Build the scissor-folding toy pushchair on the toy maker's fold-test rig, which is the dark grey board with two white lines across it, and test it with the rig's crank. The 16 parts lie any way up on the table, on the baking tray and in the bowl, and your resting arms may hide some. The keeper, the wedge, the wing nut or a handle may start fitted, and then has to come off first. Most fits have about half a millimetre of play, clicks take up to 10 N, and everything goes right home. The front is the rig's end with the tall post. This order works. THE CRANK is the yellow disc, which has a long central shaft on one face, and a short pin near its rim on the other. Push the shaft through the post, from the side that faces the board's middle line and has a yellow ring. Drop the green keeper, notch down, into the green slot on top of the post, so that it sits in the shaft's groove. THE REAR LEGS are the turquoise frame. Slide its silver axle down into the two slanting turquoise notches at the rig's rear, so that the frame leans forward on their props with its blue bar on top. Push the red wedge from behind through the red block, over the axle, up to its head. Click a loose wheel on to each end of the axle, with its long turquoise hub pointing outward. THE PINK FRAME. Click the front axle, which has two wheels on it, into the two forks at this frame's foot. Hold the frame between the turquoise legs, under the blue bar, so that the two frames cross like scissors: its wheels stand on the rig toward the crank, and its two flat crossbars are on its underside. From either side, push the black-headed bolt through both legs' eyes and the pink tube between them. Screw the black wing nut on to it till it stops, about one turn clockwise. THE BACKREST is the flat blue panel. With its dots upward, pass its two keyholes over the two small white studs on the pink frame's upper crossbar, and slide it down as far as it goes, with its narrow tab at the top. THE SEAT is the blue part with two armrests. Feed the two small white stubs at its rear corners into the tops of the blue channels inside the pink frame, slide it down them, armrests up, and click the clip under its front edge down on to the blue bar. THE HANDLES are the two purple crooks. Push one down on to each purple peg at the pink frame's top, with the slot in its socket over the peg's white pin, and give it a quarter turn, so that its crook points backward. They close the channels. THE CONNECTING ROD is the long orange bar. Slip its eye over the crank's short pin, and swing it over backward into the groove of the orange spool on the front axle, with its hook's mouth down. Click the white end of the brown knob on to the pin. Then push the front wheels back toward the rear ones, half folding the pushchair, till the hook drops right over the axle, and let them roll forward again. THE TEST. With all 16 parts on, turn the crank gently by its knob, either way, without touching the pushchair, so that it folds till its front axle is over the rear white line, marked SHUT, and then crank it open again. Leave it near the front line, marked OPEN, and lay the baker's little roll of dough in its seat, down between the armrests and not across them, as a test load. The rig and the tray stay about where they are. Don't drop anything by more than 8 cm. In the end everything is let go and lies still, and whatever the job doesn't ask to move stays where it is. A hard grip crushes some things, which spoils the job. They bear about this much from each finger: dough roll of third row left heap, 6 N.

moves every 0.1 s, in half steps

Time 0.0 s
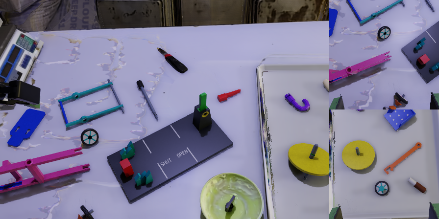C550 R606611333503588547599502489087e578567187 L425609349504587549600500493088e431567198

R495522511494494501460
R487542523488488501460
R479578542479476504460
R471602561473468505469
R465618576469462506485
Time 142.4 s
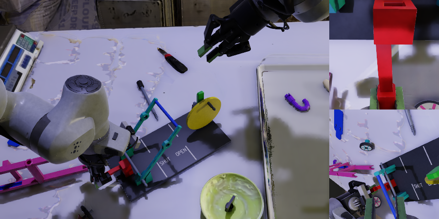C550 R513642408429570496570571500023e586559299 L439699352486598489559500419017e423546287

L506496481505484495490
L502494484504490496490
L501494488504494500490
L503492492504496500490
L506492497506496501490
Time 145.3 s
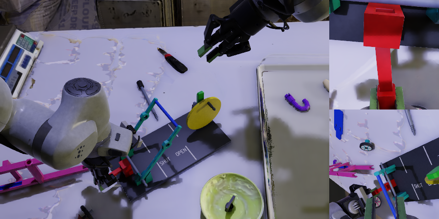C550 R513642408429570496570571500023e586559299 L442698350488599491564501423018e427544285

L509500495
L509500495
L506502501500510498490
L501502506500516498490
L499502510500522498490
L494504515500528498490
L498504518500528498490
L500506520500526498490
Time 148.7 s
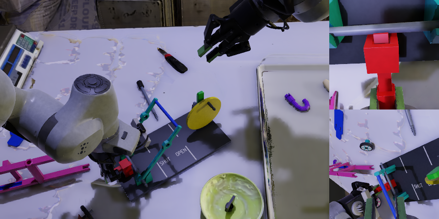C550 R513642408429570496570571500023e586559299 L446698355488599496552503414018e424546288

L501510508501504492490
L503508508499504494490
L509508511499504494490
L513508512499504494490
L516506516499504494490
L520506518499504494490
L522506521499504494490
L527506523499504494490
L531506524499504494490
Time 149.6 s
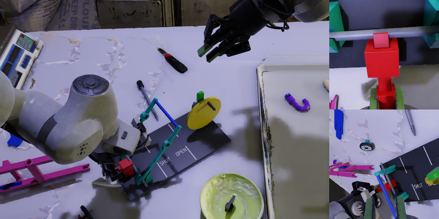C550 R513642408429570496570571500023e586559299 L447698356489599497552503414018e424546288

L533506524499504494490
L535506526498504496490
L537506529499504494490
L539506531501504494490
L543504531501504492490
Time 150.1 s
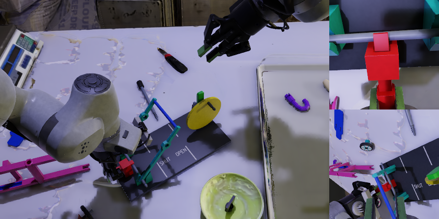C550 R513642408429570496570571500023e586559299 L448698356489599496551502414018e424546289

L546504534501504492490
L546504534503504492490
L546504534503504492490
L542504533503504492490
L543504531503504492490
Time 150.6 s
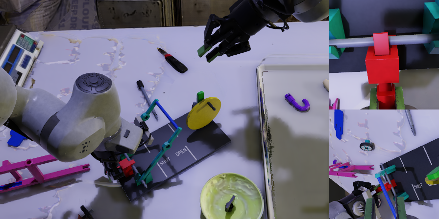C550 R513642408429570496570571500023e586559299 L448698357489599496551502414018e424546289

L543504531503504492490
L543504531503504492490
L543504531503504492490
L543504531501504492490
L543504531501504492490
L543504531501504492490
L543504531503504492490
L541504531503504492490
L541502531503504492490
L537502531503502492490
L535502528503502492490
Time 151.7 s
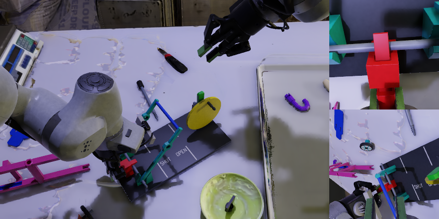C550 R513642408429570496570571500023e586559299 L450698357490599496551502414018e423547290

L531502528503502494490
L529502528503502494490
L529502526503502494490
L527502525503502494490
L527502525503502494490
L530502532503502492490
L532500536503502492490
L532500536503502492490
L532500536503502492490
L532500536503502492490
L532500536503502492490
L530500536503502492490
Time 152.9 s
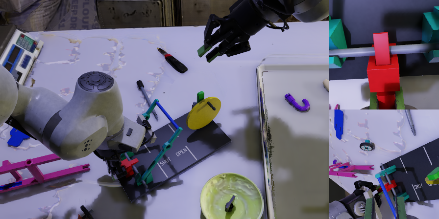C550 R513642408429570496570571500023e586559299 L451699358491600496551502414018e423547290

L530500534505502493490
L528500534505502493490
L527500531505502495490
L525500531503502494490
L523500531503502494490
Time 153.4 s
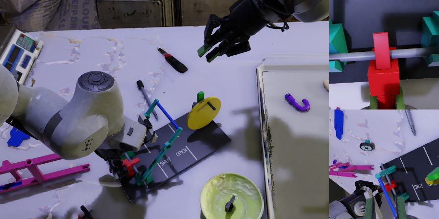C550 R513642408429570496570571500023e586559299 L452699358492600497551501414018e422547291

L521500531503502494490
L521500531503502494490
L510500515502502498490
L500500500500500500490
L500500500500500500515
L500500500500500500515
L500500500500500500515
L498500500500500500508
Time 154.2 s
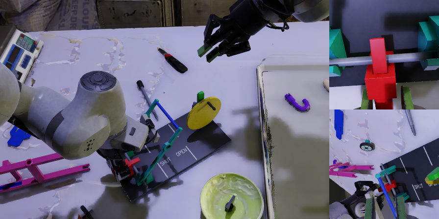C550 R513642408429570496570571500023e586559299 L453698358492600497550502413033e423547291

L488502501
L488502501
L488502501
L490502499
L494502499
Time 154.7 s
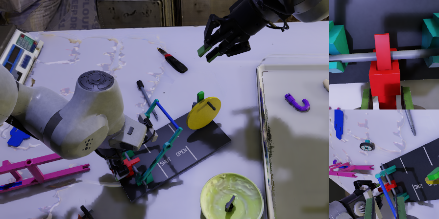C550 R513642408429570496570571500023e586559299 L452698359492600497551502414032e422547291

L498502498
hold
L502480498
L502458500
L502436500
